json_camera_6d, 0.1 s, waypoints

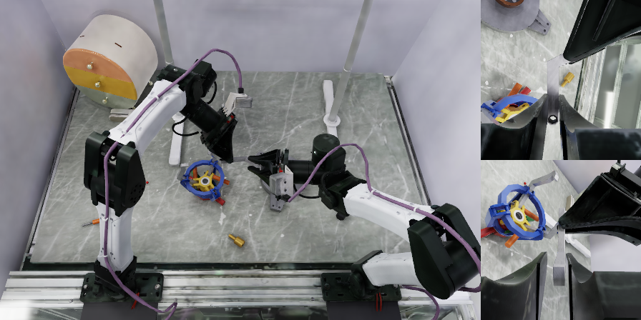R 31 12 880, -99 -3 15, -4 -92 -39, 22. L -27 -12 889, 71 57 41, 20 40 -90, 13. Camera 954, 4 -51 -86
{"right": {"position": [0.031, 0.012, 0.880], "rotation": [-0.148, 0.395, -0.907, -0.035, -0.918, -0.394], "gripper": 0.022}, "left": {"position": [-0.027, -0.012, 0.889], "rotation": [0.671, -0.722, -0.169, 0.202, 0.397, -0.895], "gripper": 0.013}}

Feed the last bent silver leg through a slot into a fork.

{"right": {"position": [0.031, 0.008, 0.875], "rotation": [-0.135, 0.402, -0.905, -0.024, -0.915, -0.403], "gripper": 0.021}, "left": {"position": [-0.028, -0.013, 0.888], "rotation": [0.670, -0.722, -0.174, 0.200, 0.401, -0.894], "gripper": 0.000}}
